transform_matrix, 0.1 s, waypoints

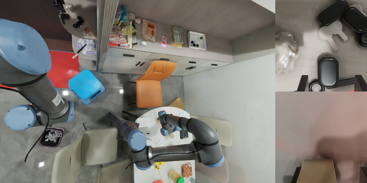R 145 -729 -216, 0 0 -100, -65 -76 0, 61. L 667 391 125, 7 -15 -99, -91 -42 0, 50. Camera 175 28 878, 18 -33 -93, 28 -89 37
right matrix: 0.757 -0.653 -0.001 0.145 -0.653 -0.757 -0.001 -0.729 0.000 0.002 -1.000 -0.216; gripper: 0.061
left matrix: 0.417 -0.906 0.070 0.667 -0.894 -0.422 -0.150 0.391 0.166 0.000 -0.986 0.125; gripper: 0.050

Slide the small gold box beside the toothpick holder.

right matrix: 0.605 -0.796 0.000 0.121 -0.796 -0.605 0.000 -0.749 0.000 0.000 -1.000 -0.216; gripper: 0.060
left matrix: 0.414 -0.907 0.075 0.667 -0.893 -0.421 -0.161 0.391 0.178 -0.001 -0.984 0.125
